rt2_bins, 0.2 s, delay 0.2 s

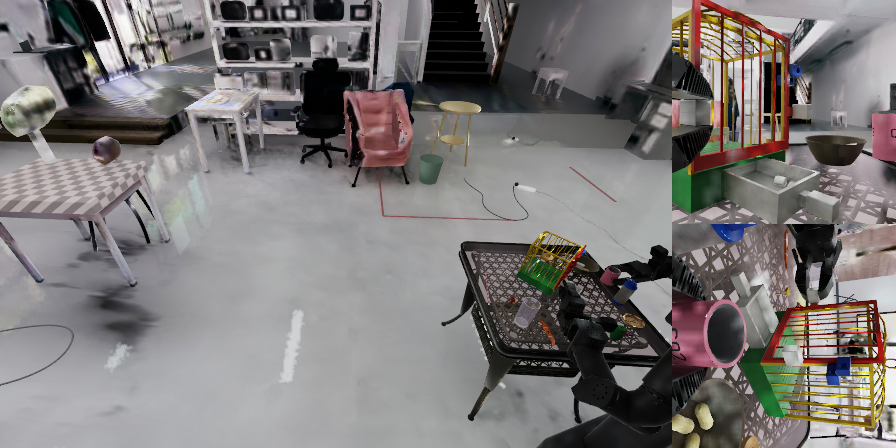R 420 -241 59, 24 94 -25, 97 -26 -4, 50. L 414 40 100, 80 -60 0, 0 0 -100, 22. Camera -163 1197 1055, 77 -23 -59, -29 -96 0

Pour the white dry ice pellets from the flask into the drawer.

0 128 127 123 128 126 128 234 128 128 128 128 128 128 254
